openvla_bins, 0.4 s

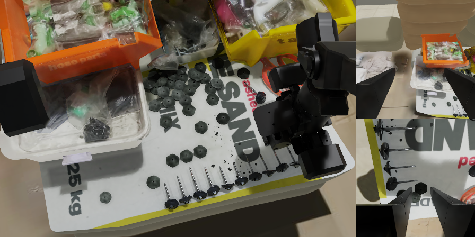R 200 27 760, 0 38 92, -24 -90 37, 31. L -228 -30 449, -22 -45 87, 96 -26 11, 86. Camera 739, 0 -34 -94

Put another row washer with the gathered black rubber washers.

128 125 120 128 128 128 93 128 128 128 128 128 128 255
